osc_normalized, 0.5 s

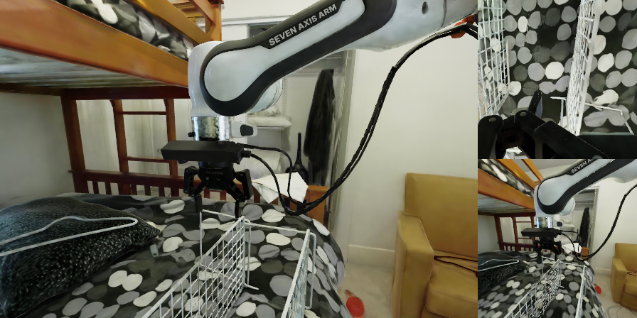R 499 324 333, -3 -1 -100, 76 65 -3, 87. Camera 69 523 562, 84 -49 -21, -50 -86 1

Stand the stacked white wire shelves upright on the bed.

[-0.038, 0.082, -0.045, 0.011, -0.010, -0.054, -1.00]
